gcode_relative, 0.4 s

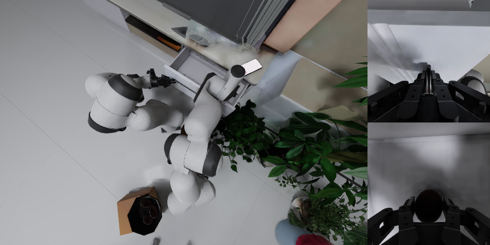R 468 303 50, 21 15 -97, -78 -57 -26, 43. L 127 475 101, 96 -26 -3, 3 2 100, 8. Camera 33 -1 825, 9 22 -97, 94 -33 1

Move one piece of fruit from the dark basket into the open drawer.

T1 G91 G1 X-2.5 Y-1.6 Z10.7 A0.0 B0.0 C0.0 S57.1
T2 G91 G1 X0.0 Y0.0 Z0.0 A0.0 B0.0 C0.0 S0.1
